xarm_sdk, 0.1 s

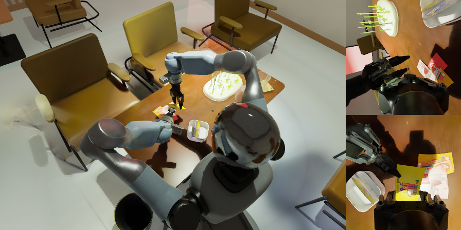R 533 -187 120, -18 0 -98, 98 -2 -18, 58. L 517 -140 144, 59 -66 -47, -14 49 -86, 2. Camera -105 327 1098, 49 -36 -79, -59 -81 1
right.set_servo_cartesian([533.3, -186.9, 119.8, -169.8, -0.1, 89.0])
right.set_gripper_position(476)
left.set_servo_cartesian([516.6, -139.7, 144.2, -118.7, 11.3, -144.0])
left.set_gripper_position(16)

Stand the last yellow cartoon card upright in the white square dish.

right.set_servo_cartesian([533.2, -186.8, 119.5, -169.8, 0.0, 89.1])
right.set_gripper_position(442)
left.set_servo_cartesian([516.3, -138.3, 141.7, -119.0, 11.2, -144.0])
left.set_gripper_position(0)
